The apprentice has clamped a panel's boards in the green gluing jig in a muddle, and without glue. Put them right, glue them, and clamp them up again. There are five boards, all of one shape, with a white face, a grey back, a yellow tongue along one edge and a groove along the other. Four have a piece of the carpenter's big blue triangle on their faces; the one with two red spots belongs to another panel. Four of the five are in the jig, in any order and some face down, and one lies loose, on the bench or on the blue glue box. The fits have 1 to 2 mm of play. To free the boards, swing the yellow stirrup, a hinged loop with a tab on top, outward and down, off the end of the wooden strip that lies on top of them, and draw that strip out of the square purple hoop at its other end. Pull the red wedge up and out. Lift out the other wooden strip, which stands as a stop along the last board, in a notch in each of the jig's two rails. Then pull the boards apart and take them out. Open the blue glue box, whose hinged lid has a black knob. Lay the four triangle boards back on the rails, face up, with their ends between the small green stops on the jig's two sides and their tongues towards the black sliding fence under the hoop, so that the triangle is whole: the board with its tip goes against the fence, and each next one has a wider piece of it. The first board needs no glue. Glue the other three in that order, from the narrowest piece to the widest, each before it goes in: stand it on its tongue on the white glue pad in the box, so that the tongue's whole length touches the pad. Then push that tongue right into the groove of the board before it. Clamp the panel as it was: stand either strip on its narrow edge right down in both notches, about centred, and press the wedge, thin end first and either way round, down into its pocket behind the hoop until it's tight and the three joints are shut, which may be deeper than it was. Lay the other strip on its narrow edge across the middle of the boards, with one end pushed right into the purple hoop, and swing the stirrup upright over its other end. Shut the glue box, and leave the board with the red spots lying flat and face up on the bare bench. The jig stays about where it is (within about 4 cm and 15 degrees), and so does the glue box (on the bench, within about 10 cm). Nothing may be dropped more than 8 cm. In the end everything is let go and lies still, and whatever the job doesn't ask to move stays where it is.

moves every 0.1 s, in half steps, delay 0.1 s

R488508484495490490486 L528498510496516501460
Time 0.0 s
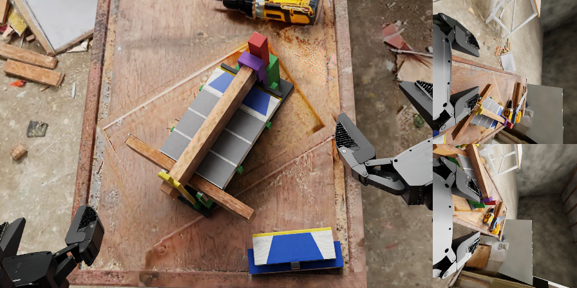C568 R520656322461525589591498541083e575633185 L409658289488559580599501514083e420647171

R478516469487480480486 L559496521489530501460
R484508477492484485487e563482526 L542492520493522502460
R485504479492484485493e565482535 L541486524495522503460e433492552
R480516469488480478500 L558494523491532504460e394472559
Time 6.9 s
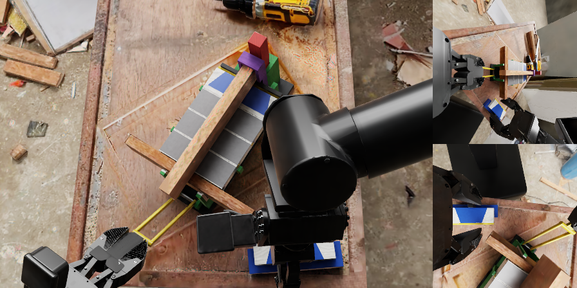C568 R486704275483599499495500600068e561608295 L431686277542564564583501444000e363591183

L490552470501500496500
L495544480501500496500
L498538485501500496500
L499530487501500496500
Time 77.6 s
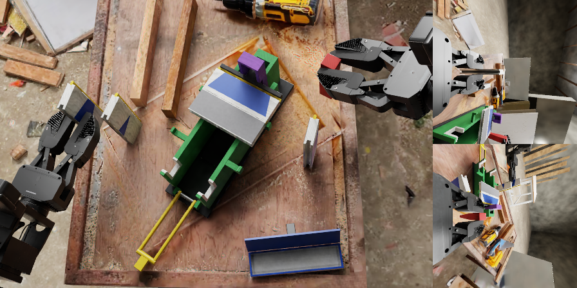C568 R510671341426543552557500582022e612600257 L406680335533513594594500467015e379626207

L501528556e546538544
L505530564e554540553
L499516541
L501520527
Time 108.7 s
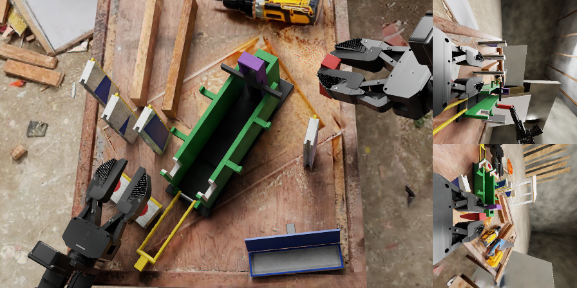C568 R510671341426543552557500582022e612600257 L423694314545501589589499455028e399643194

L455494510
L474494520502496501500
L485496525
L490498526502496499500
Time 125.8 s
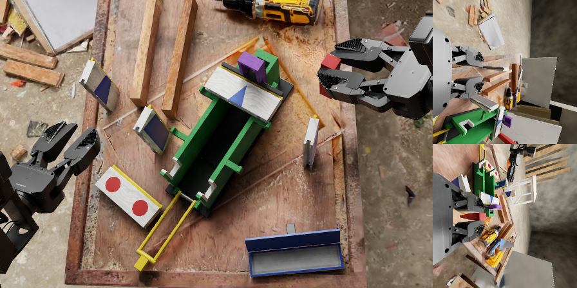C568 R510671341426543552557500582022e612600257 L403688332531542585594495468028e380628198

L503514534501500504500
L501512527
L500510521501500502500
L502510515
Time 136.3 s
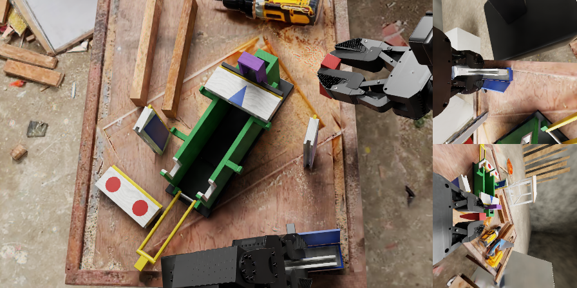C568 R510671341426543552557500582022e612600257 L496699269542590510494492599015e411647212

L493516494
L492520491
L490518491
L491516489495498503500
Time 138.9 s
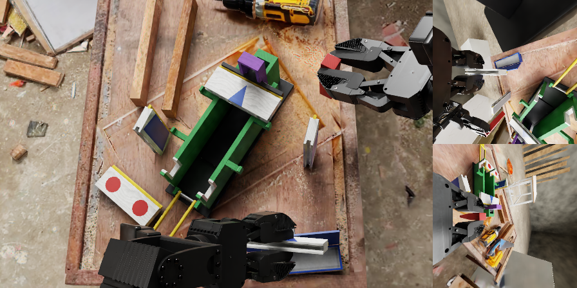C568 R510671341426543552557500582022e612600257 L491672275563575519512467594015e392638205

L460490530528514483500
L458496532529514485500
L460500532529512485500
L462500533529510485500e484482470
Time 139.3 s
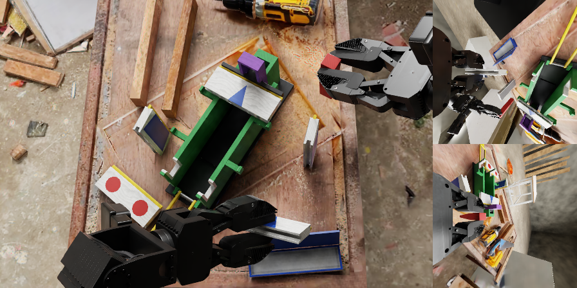C568 R510671341426543552557500582022e612600257 L484669281574561526515446583015e384632197

L462502531531510486500e492492477
L462502531533508487500
L460504530532508488500
L462502531532508488500
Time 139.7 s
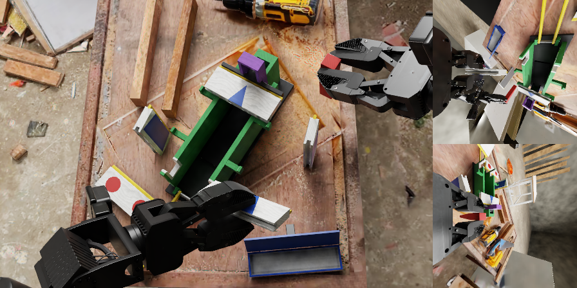C568 R510671341426543552557500582022e612600257 L478669287582546534514426566015e382630194

L463500533534506489500
L465498536536504490500
L467498534536502491500
L467498534536500491500
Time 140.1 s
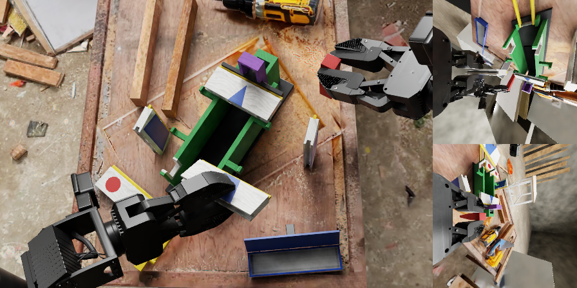C568 R510671341426543552557500582022e612600257 L471668294587529541509411544015e382631197

L468500532536500491500
L466502532536500491500
L466504532537498494500e526524518
L466508532537496494500e528524518
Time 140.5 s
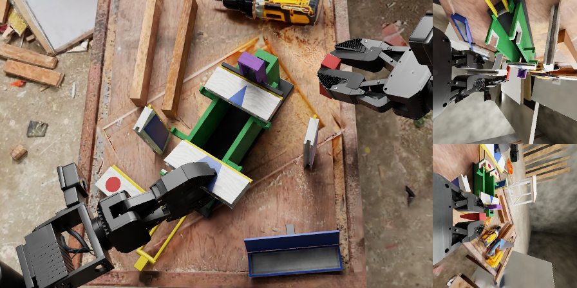C568 R510671341426543552557500582022e612600257 L464669300588512546504402519015e386633201

L461520535531496494500
L452534538524496496500
L464522531515498498500
L490534512
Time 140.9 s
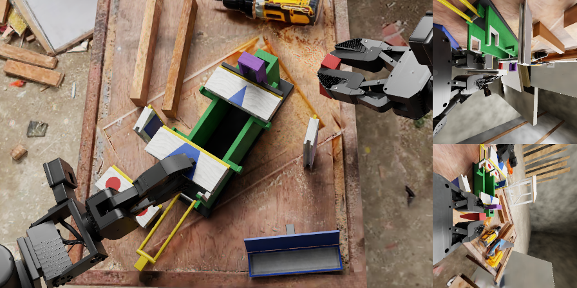C568 R510671341426543552557500582022e612600257 L456674306587500550500400501015e390636206

L503542503
L504548499
L501524502
L504520501
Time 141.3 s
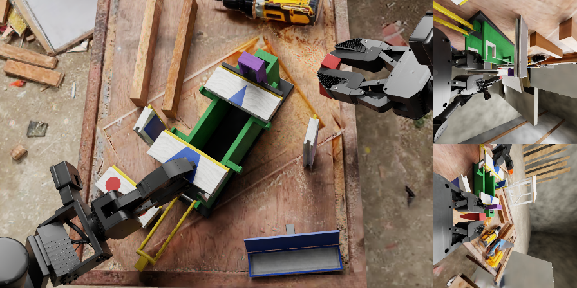C568 R510671341426543552557500582022e612600257 L456681306587500549500400501015e392637210

L504520501
L504522499
L501516502
L501514502
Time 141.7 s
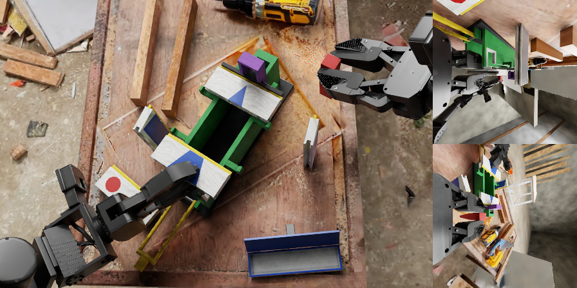C568 R510671341426543552557500582022e612600257 L456685306587500549500400500015e393638212

L502512501
L502512501
L502512501
L503510503
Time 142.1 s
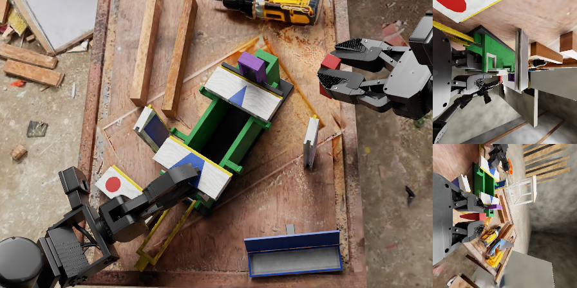C568 R510671341426543552557500582022e612600257 L456688306587500549500400500015e394638213

L503504503
L502504501
hold
hold
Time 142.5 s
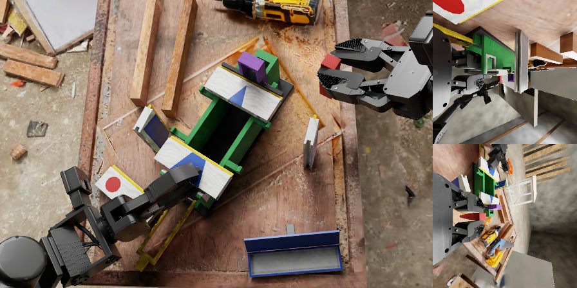C568 R510671341426543552557500582022e612600257 L457688306587499549499400500015e395639214

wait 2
L500502500500500500514
L500502500500500500512
L500502500500500500510
hold
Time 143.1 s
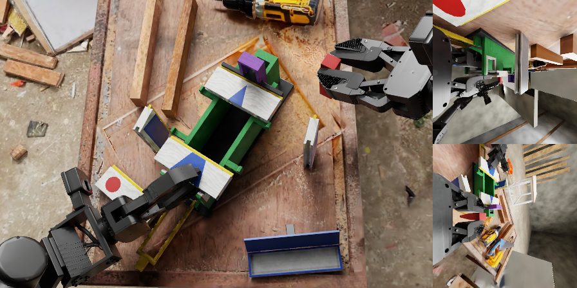C568 R510671341426543552557500582022e612600257 L457689306587500549500400500025e395639213

L501496502
L501496502
L499496502
L494494500500482500500
L485494500500466500500
L480498488499462498500
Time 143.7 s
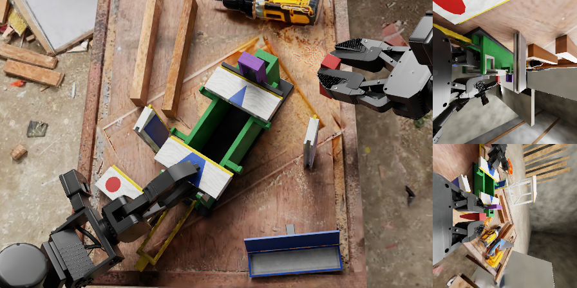C568 R510671341426543552557500582022e612600257 L456688307583501556501400500026e395640208

L480498490501462498500
L482496491501460498500
L484498489499462498500
L495496490499478498500
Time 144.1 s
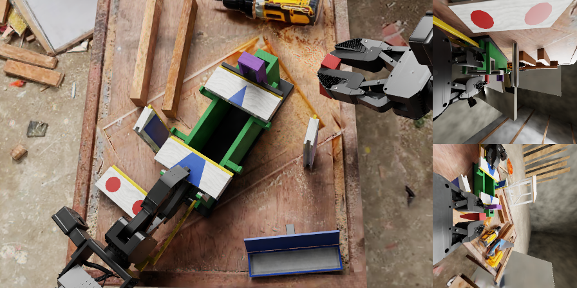C568 R510671341426543552557500582022e612600257 L452689307564501577501400500026e398643190

L500496500501492498500
L501494511
L504494514
L506496514
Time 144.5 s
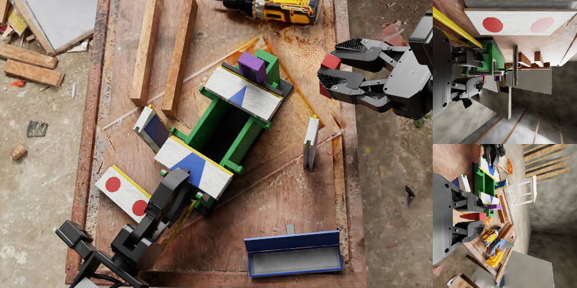C568 R510671341426543552557500582022e612600257 L452689307558500581500400500026e401644185

L507496510
L503496505
L499496504
L499496504
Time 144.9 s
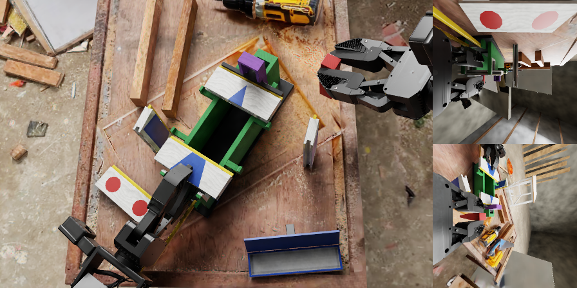C568 R510671341426543552557500582022e612600257 L453689308558500581500400500026e402644186

L499496502
hold
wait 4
L500498500500500500474
L499498498500500500474
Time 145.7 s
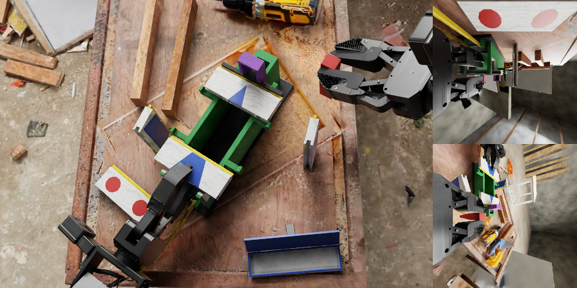C568 R510671341426543552557500582022e612600257 L453688308558500581500400500019e402644186

L499500498500500500482
L498502499500500500486
L498502499500500500486
L498502499500500500486
L496492499
L496484499500496500490
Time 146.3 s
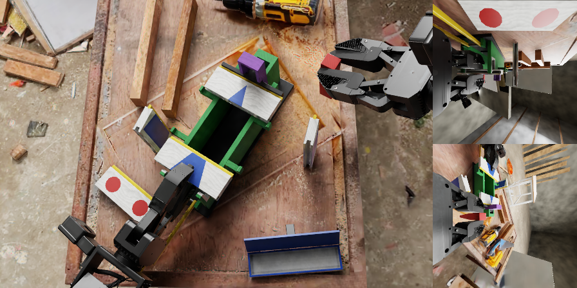C568 R510671341426543552557500582022e612600257 L453688308558500581500400500015e402644185

L499480504
L504484507
L515490527
L527496543
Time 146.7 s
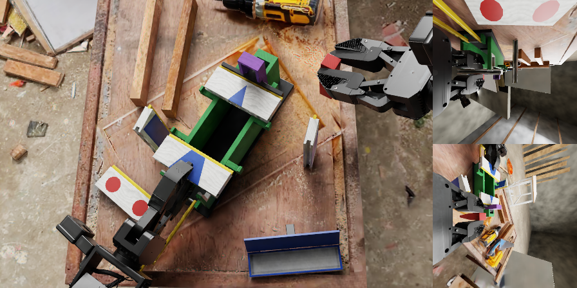C568 R510671341426543552557500582022e612600257 L454685310557500582500400501015e403644186

L530496546
L528498541
L524496538
L524498534
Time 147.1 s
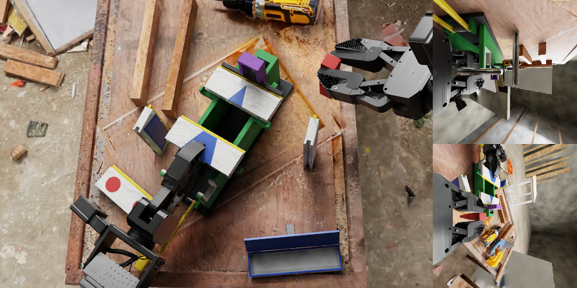C568 R510671341426543552557500582022e612600257 L460685318557500582500400500015e407647192

L520496531
L519498528
L513498520
L510498517
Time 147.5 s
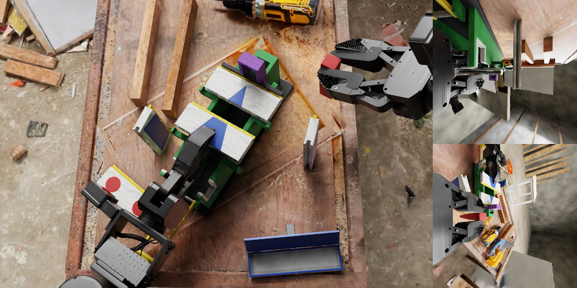C568 R510671341426543552557500582022e612600257 L464685323557500582500400500015e410648197

L510500517
L510498515
L507498512
L507498512
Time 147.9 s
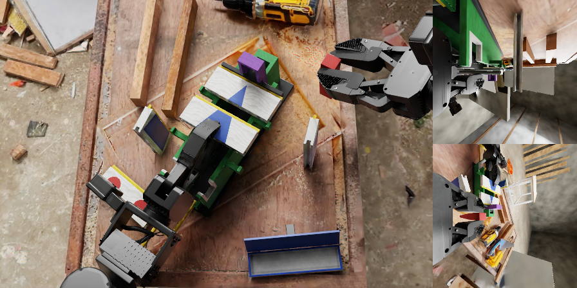C568 R510671341426543552557500582022e612600257 L465685326557500582500400500015e411649199

L507498512
L509498511
L507500512
L506498508
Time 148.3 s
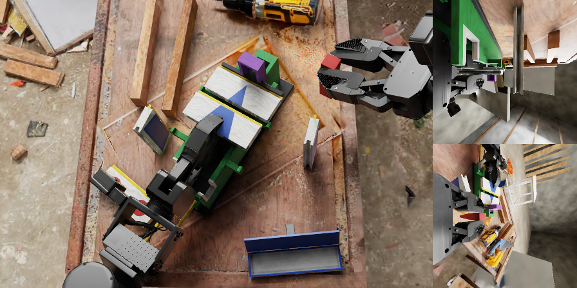C568 R510671341426543552557500582022e612600257 L467685328557500582500400500015e412649201

L501498504
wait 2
L502500501
L503502503
L503508503
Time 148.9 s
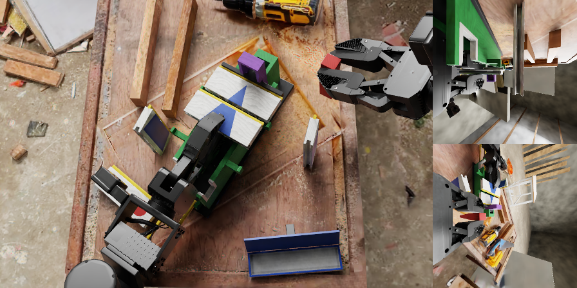C568 R510671341426543552557500582022e612600257 L467686328557500582500400500015e412649202

L501510502
L499510502
L499508502
L500506500
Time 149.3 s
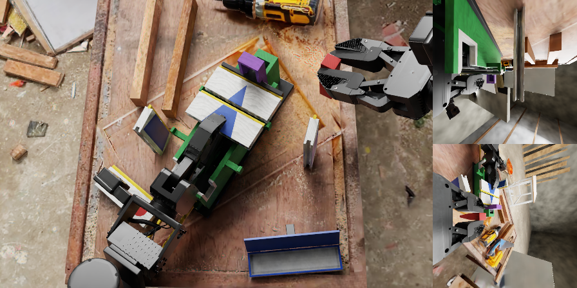C568 R510671341426543552557500582022e612600257 L467688329557500582500400500015e413649203

L502506501
L504504499
L508504500
L503504503
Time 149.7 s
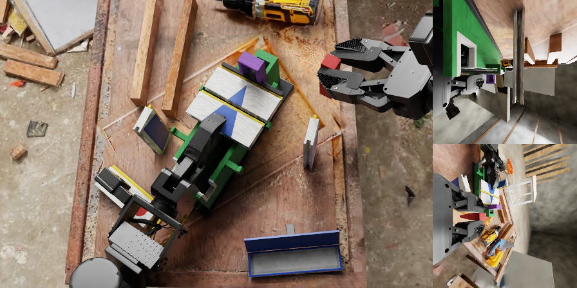C568 R510671341426543552557500582022e612600257 L467688329557499582500400500015e413649203

L500504508
L503504505e491496510
L508504500e493498504
L506504502
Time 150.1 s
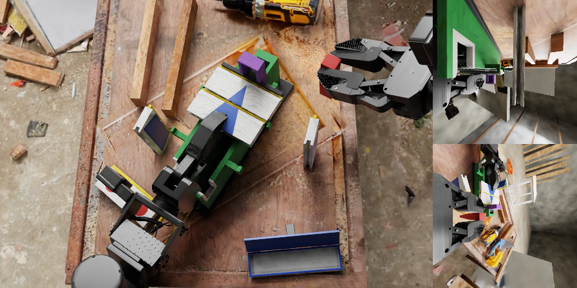C568 R510671341426543552557500582022e612600257 L468688330557499582499400499015e413649205

L500504506
L505504505
L505504504
L505504504
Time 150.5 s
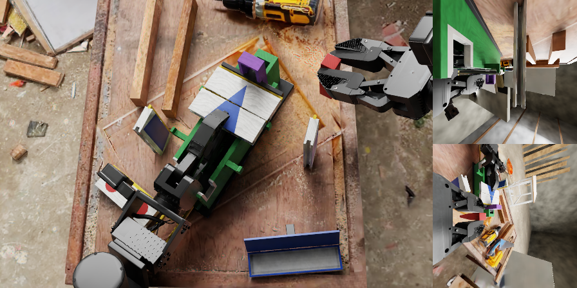C568 R510671341426543552557500582022e612600257 L469688331557499582499400500015e413649206

L503504503
L503504503
L503504503
L504504501
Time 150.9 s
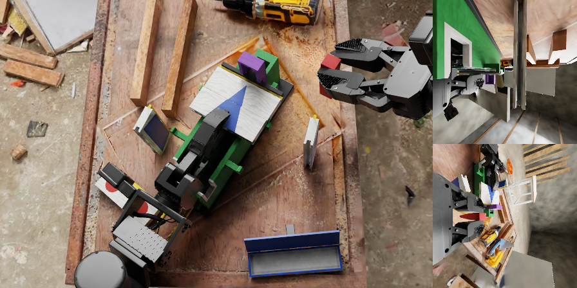C568 R510671341426543552557500582022e612600257 L469688331557499582499400499015e413649206

L502504501
L502504501
L502504501
L502504501
L502504501
L502504501
L502504501
L502504501
L502504501
L502504501
L502504501498502501514
L502504501498502501514
L502502501499502502512
L501502498500500500506
hold
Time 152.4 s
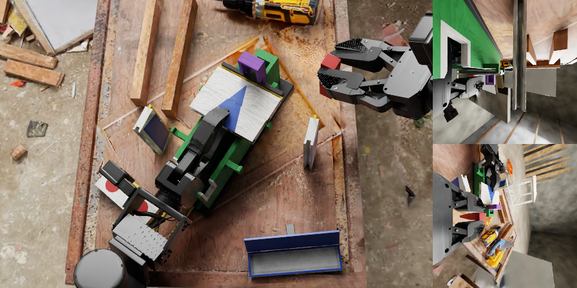C568 R510671341426543552557500582022e612600257 L469688331558500582500400500027e413649206

hold
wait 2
L487498482
L475496464
L465498455
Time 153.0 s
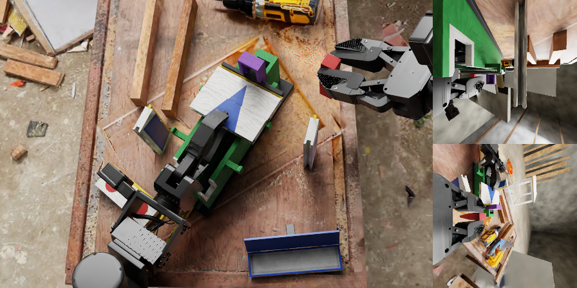C568 R510671341426543552557500582022e612600257 L467688328557500582500400500028e411649203

L468498453
L475454464
L482410474
L492396471504502509500
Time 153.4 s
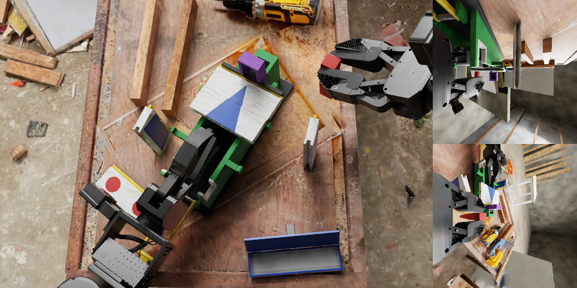C568 R510671341426543552557500582022e612600257 L462679321558501582500400501028e405646193

L499414460507502521500
L509448453508502529500e485484442
L516474452509504534500e494486448
L518488453509504536500
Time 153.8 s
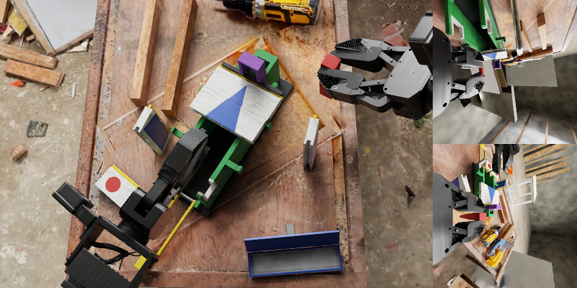C568 R510671341426543552557500582022e612600257 L464668312558508581519402496028e400642182

L517488455510502536500
L521492456510502536500
L525498457510504536500
L529502465509504536500
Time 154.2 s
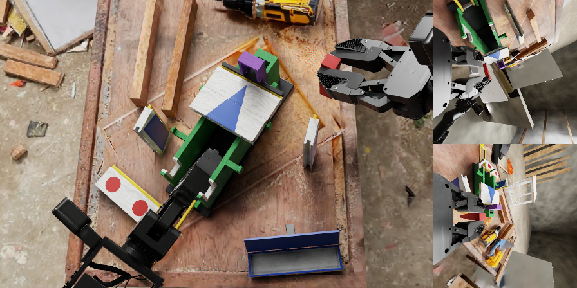C568 R510671341426543552557500582022e612600257 L467666304556517581545411488028e399639175

L532506470508504538500
L534510474510504536500
L536514477510504536500
L538522482509504536500
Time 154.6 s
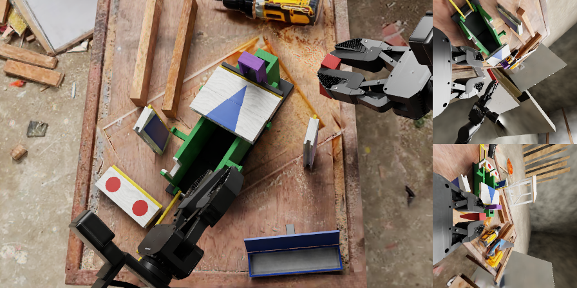C568 R510671341426543552557500582022e612600257 L472668300552526581564426482028e398639173

L541522487509504536500
L544526492509504536500
L545526494510506536500
L545528496510506536500
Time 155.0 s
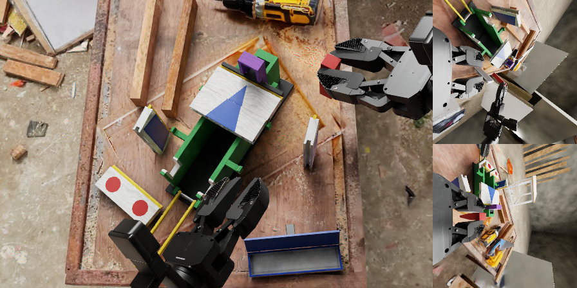C568 R510671341426543552557500582022e612600257 L480675297545534582583450475028e403641175

L543530496510504536500e536522512
L545530496509504536500e538522513
L543532496509504536500
L545534504510504536500
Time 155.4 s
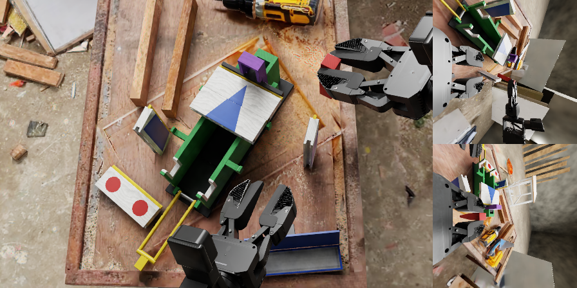C568 R510671341426543552557500582022e612600257 L488681297537540584592476471028e409645178

L546536507509504534500
L534522506505502520500
L523516515503502511500
L516518525502500509500
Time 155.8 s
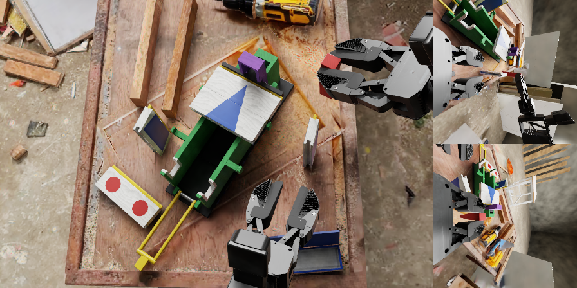C568 R510671341426543552557500582022e612600257 L495687298532542585595492468028e414649183

L514516525502500507500
L513512520503500505500
L510510517501502504500
L508508515501502504500
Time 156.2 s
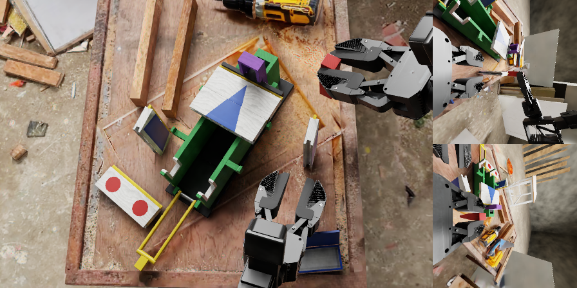C568 R510671341426543552557500582022e612600257 L497690302530542585595496468028e418650187

L507506512
L507508510501500504500
L505506510
L505508510
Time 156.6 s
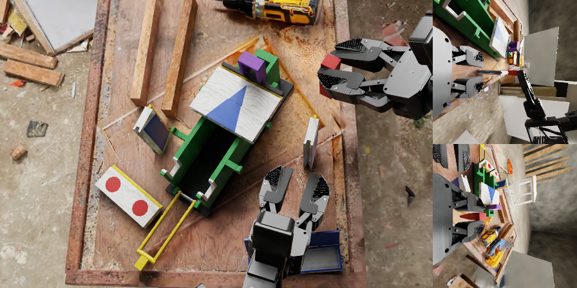C568 R510671341426543552557500582022e612600257 L498691305530542586595499468028e419651189

L504506507
L503500505
L501498504
hold
